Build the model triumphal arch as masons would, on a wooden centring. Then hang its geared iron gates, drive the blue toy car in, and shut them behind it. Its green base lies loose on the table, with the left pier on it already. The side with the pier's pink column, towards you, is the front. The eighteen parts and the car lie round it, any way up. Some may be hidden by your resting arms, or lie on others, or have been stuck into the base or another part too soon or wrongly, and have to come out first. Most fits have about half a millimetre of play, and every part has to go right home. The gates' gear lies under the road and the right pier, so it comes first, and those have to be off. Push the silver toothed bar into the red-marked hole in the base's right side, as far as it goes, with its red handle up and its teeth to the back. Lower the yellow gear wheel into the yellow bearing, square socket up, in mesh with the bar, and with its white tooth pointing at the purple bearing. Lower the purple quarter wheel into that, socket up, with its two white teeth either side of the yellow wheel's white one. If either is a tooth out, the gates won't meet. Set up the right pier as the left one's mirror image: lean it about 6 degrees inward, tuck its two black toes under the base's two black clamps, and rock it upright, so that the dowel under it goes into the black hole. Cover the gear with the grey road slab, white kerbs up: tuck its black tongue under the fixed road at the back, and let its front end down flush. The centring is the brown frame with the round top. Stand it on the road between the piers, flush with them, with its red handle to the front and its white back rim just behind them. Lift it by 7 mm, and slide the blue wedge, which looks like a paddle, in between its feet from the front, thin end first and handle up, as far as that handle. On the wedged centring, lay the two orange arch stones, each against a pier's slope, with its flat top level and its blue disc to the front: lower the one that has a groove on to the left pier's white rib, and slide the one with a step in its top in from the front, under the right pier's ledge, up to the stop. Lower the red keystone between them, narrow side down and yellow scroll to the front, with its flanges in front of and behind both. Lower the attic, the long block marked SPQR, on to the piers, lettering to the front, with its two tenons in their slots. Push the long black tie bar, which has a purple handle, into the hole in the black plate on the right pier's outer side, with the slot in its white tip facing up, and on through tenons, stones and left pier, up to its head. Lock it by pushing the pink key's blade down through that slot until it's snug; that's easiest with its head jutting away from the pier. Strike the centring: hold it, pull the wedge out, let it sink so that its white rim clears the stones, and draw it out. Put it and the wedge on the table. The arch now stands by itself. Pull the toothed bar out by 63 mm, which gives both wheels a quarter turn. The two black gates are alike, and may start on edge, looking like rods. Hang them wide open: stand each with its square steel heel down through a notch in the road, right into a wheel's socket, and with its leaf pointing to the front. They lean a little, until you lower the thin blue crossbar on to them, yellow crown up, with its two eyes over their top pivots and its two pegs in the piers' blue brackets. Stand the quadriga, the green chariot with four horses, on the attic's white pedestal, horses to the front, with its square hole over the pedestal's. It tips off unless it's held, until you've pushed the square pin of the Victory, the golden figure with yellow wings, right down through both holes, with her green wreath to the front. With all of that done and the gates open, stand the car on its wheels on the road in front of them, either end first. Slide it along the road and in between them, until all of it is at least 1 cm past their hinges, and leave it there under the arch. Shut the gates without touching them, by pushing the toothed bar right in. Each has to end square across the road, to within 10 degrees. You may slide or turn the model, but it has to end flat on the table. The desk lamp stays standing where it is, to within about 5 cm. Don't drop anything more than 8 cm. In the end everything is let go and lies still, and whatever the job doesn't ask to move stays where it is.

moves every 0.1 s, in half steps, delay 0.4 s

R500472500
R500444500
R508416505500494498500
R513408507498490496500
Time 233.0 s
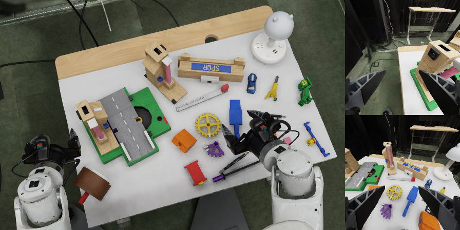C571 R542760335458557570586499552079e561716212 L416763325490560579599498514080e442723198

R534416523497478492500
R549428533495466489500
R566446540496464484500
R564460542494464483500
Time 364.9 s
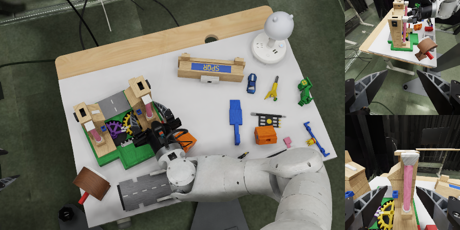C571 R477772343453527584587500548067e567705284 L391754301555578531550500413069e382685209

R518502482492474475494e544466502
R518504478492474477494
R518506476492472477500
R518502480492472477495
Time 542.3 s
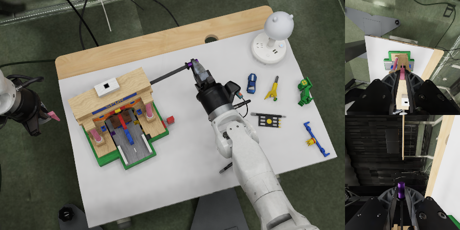C571 R509754376456500590501600501014e562722251 L420734328523597511455501590009e390635254

hold
hold
R483500490
R467500483
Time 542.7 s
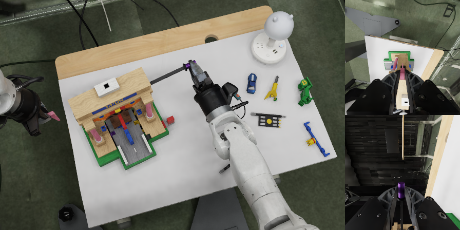C571 R508755375456500590500600500014e561722250 L420734328523597511455501590009e390635254

R460502478
R462502480
R462500480
R460500478
R458500478500500502490
R460502478
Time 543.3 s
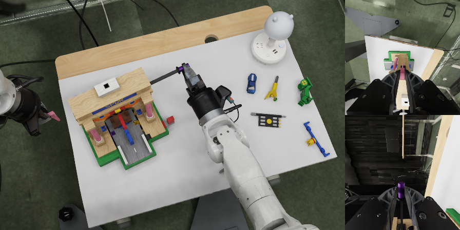C571 R502755372456500590501600501014e559723248 L420734328523597511455501590009e390635254

R460500480
R460500480
R473500485e479504486
R477500488e481504488
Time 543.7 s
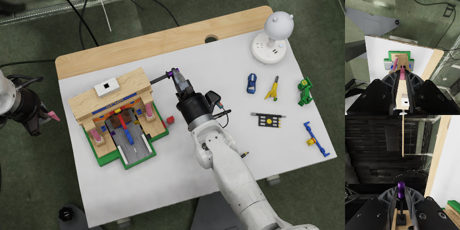C571 R495755369456500590500600501014e556724246 L420734328523597511455501590009e390635254

R479500488
R477500488
R481500490
R485500493
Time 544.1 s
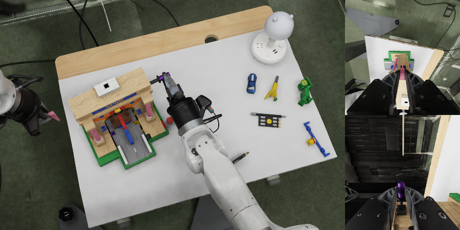C571 R489755366456499590500600501014e552725244 L420734328523597511455501590009e390635254

R487500493
R486500495
R486500495
R487500493
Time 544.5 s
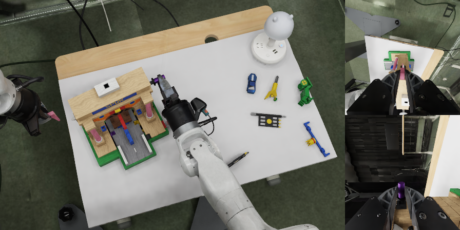C571 R485755364456499590500600501014e550725243 L420734328523597511455501590009e390635254

R488500495
R494500497
R494500497
R496500498
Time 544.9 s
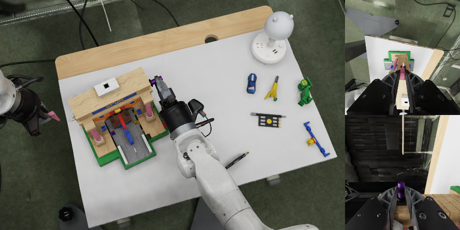C571 R484755363456499590500600501014e550725242 L420734328523597511455501590009e390635254

R496500498
R496500498
R496500498
R496500498
R496500498
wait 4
R498500500500500500514
R498500500500500500513
R498500500500500500510
R511500507
R511500507
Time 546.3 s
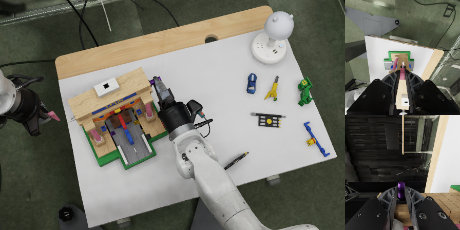C571 R483755362456499590500600501015e549725242 L420734328523597511455501590009e390635254

R510500505
R510500505
R510500505
R510500505
R510500505
R506500505
R504500502
hold
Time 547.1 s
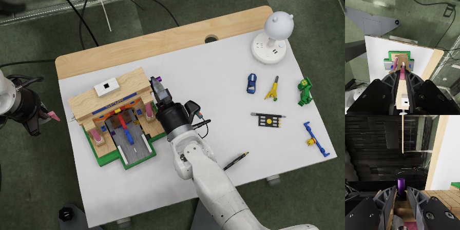C571 R482755362455499589500600500025e549725242 L420734328523597511455501590009e390635254

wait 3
R509502489 L517500510
R514500475 L533500517
R520502464 L531506517
R520504462 L517510510
R517504465 L510512505
